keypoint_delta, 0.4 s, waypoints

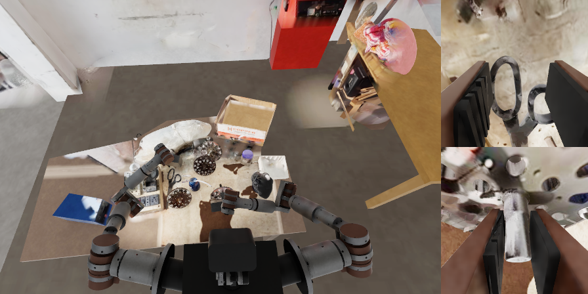R -9 1222 332, -6 92 40, 99 0 15, 14. L -324 1259 566, 1 99 11, 99 1 -16, 32. Camera 1336, -2 88 48, 100 2 0

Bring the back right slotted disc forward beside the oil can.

R461514489498500494468499497 L499501501503501498494500500
